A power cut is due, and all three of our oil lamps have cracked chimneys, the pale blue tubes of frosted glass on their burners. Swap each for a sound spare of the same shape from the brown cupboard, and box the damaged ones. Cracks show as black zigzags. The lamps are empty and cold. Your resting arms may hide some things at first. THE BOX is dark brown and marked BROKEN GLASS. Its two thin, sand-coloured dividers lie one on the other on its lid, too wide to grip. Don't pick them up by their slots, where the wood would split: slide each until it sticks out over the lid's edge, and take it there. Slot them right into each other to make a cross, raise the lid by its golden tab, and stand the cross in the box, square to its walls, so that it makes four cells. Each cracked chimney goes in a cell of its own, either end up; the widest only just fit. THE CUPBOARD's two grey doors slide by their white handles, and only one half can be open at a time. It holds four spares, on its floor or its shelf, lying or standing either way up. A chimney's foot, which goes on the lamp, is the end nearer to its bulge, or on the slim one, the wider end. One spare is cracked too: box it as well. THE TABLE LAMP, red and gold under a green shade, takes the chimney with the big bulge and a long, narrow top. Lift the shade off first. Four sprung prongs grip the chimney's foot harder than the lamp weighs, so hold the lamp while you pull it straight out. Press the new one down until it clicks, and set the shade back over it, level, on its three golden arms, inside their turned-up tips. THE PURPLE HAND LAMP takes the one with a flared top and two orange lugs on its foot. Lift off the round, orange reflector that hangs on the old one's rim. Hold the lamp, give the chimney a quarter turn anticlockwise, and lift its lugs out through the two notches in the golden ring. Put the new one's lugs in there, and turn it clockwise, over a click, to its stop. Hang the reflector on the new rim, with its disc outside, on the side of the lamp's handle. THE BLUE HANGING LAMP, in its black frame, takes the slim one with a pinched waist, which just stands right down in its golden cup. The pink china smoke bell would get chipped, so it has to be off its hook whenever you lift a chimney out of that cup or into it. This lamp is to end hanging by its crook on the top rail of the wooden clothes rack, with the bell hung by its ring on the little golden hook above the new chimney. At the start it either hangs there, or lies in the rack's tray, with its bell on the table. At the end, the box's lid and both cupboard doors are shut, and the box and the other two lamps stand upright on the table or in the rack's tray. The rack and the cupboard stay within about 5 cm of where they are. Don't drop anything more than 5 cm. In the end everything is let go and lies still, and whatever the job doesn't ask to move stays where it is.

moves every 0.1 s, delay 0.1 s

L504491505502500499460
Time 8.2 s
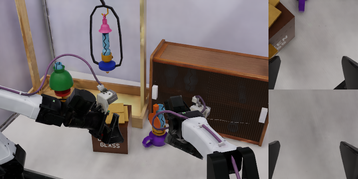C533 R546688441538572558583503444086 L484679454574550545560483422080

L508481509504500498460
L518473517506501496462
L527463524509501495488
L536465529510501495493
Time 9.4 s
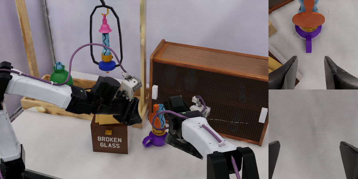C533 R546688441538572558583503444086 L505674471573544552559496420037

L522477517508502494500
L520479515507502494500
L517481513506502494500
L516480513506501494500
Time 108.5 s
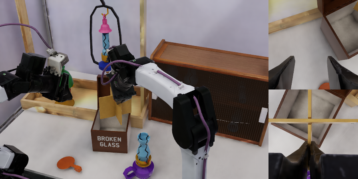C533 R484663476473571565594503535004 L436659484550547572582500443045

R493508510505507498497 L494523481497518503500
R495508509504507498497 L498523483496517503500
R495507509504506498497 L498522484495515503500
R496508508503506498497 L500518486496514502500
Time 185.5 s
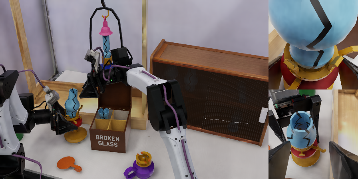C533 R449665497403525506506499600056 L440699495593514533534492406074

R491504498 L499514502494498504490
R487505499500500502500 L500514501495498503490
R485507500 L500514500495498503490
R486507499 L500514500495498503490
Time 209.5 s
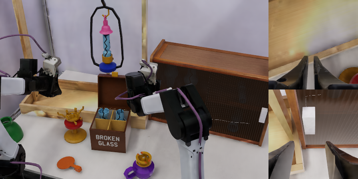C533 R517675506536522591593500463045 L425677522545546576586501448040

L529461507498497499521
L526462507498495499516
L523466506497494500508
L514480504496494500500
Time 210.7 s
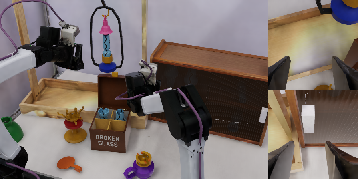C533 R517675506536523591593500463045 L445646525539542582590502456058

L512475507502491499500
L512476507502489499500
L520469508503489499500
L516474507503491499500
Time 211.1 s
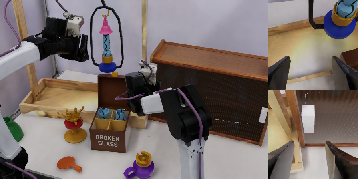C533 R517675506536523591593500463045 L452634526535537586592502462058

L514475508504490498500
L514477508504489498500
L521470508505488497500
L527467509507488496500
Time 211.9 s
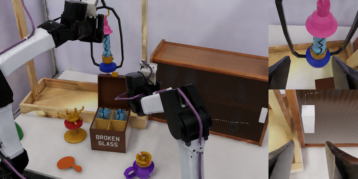C533 R517675506536523591593500464045 L465617528524524594597500475058

L510493509503489498500
L510493509503490498500
L509494508503492498500
L509496507503493499500
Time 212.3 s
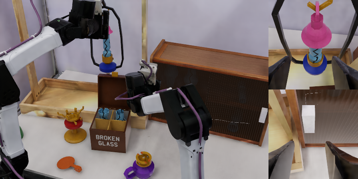C533 R517675506535523591593500464045 L468615529517521596598500482058

L509496507503493499500
L510494507503494498500
L511493507503494497500
L508495506503495498500
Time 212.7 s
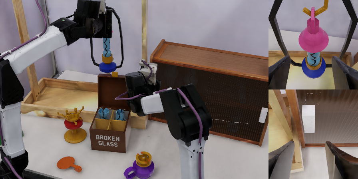C533 R517675506535523591593500464045 L470613530514519597599501486058

L506497505502496498500
L504499504501497498500
L504499505501497498500
L505499505501498498500
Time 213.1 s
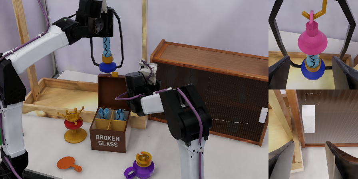C533 R517675506535523591593500464045 L470613530513519597599500487058

L505499505
L505501504
L504500502
L502498500
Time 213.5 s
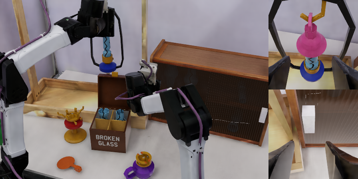C533 R517675506535523591593500464045 L471614531511519598599500488058

L500496500
L499496500
L499498500
hold
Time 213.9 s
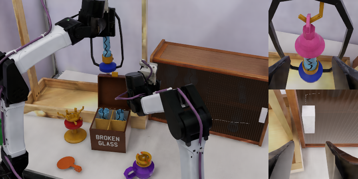C533 R517675506535523591593500464045 L471613531511518598599499489058

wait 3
R502501504 L499502505501499501500
R504502508 L498504511501497501500
R505503512500499499500 L498506517502496502500
R507506515 L500510522501496503500
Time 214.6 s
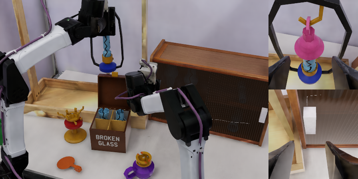C533 R516673507534522591594502465045 L471612532511516598599498489058

R508511517 L501510524501497503500
R511517519498501497500 L499508524501498503500
R513522520496501497500 L498503520
R512525519495501497500 L499500518
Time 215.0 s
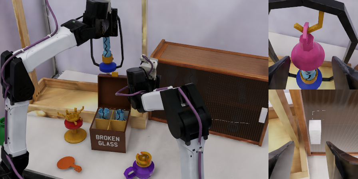C533 R517671511533519592594504466045 L472616538507516598600499493058

R512524517495501497500 L500499513
R511522516496501497500 L501501509500502503500
R510522511496500496500 L501504505499502503500
R509522508495500496500 L501504504499502503500
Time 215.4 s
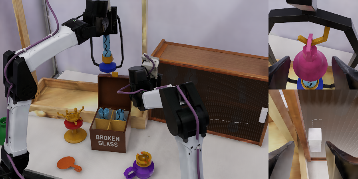C533 R518672515533519592594504466045 L472614541507515599600498493058

R508521506495501497500 L500505504499501503500
R508521505496501497500 L500505504499501504500
R508521505496501497500 L500505504499501503466
R508522504495501497500 L500504503499501503466
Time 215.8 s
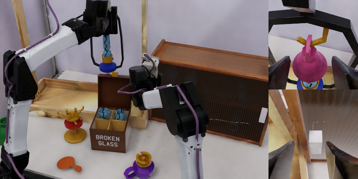C533 R518672515533519593594504466045 L472615541507515599600499493048

R507521503495501497500 L500503501499501502476
R505514501496501498500 L500502500499500501490
R502506500 L500501499499500501490
R500500499 L500502499499500501490
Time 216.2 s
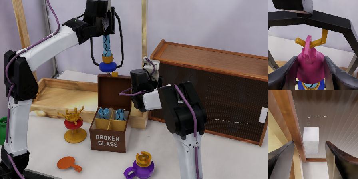C533 R520677516534522591594500465045 L472615542508515599600500492035

R500500499500500500463
R500500499500500500463
R500500499500500500474
R498500499500499501490
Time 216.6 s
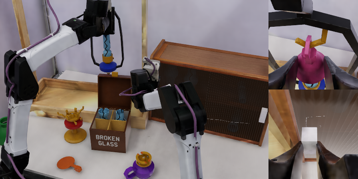C533 R520677516535522591593499464019 L472615542508516598600500492035

R498500499500499501490
R498500499500499501490
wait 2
L500499499
L500496499
R507500496 L499496500
R515500492 L500497501
R525500488 L501497501
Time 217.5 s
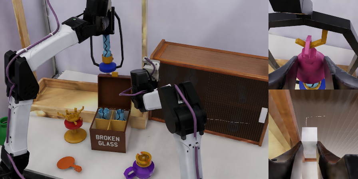C533 R522677516534522591594500465019 L472615541508517598600502492035

R533500484 L501497501
R535500483 L501496501
R534500483 L501496501
R534500483 L501496501
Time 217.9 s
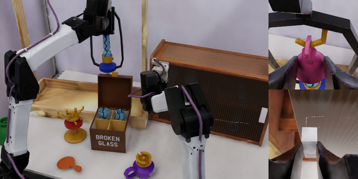C533 R532677512534522591594500465019 L472615541508517598600502492035

R534500483 L501497501
R534500483 L500497501
R533500483500500499490 L501497500
R533500483 L501497500
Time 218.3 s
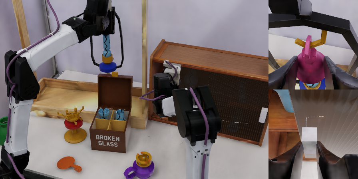C533 R542677508534522591594500465019 L472615542508517598600502492035

R533500483 L501497500
R533500483 L500497501
R533500483 L500497501
R532500484 L500497501
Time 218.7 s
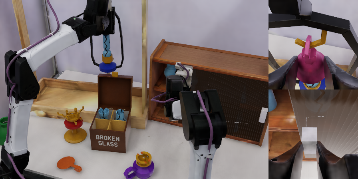C533 R552677504534522591594500465019 L472615542508517598600502492035

R529500485 L500497500
R523500487 L500498500
R519500489
R515500490
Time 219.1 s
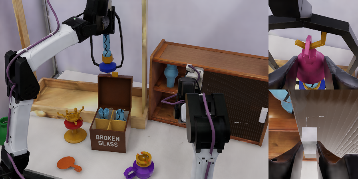C533 R559677501534522591594500465019 L472614542508516598600501492035

R514500491
R513500491
R512500492
R512500492
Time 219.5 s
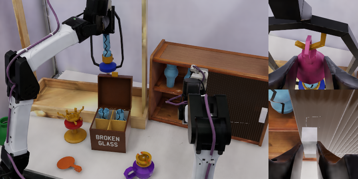C533 R562677500534522591594500465019 L472614542508516598600501492035

R512500492
R511500493
R508500494
R506500495
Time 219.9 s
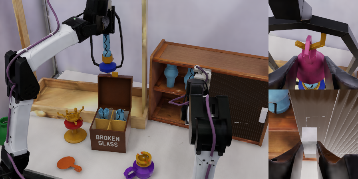C533 R564677499534523591594500465019 L472614542508516598600501492035

R504500495
R504500495
R503500495
R502500496
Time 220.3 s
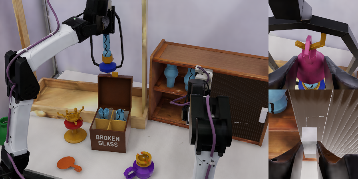C533 R566677499534522591594500465019 L472614542508516598600501492035

R500500497
R499500497
R499500497
R499500497499501500524 L499499499
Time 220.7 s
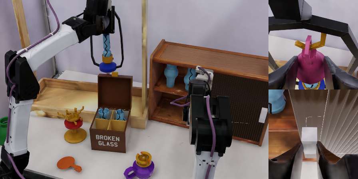C533 R566677499534522591594500465019 L472614542508516598600501492035

R499500497499501500524 L498498499
R499500498499501499521 L497496499
R500498500 L496495499
R500498501 L494494499
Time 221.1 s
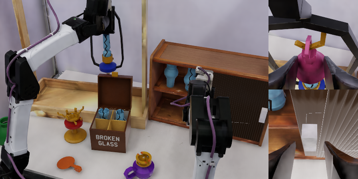C533 R565678498533523591594500466042 L472614542508516598600501492035

R502498501 L493493499
R498496492 L491492499
R494494484 L490491499
R488492477502500500500 L489491499
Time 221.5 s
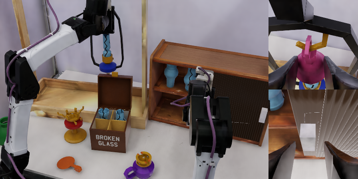C533 R566677495535523591593499464042 L472615542508516598600501491035

R481491474503499499500 L487491499
R470492481507499497519 L486491499
R461493487510499495519 L485491498
R469494496509500496513 L486492497
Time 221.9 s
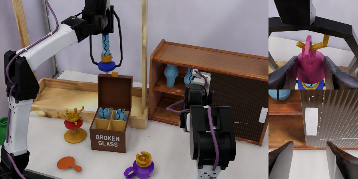C533 R556676488533518593594498467060 L470614543509516598600500491035

R470490497513502495500 L487493497
R474484497515503495500 L488494497
R471486495516503495500 L489495498
R474489497513502496500 L489496498
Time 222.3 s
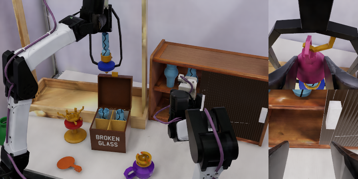C533 R547673487533508594595498467060 L470613543509516598600500491035

R482491497512503496500 L489496498
R487494497509504497500 L490496498
R487497496508503497500 L490496498
R487498497506502498500 L490496498
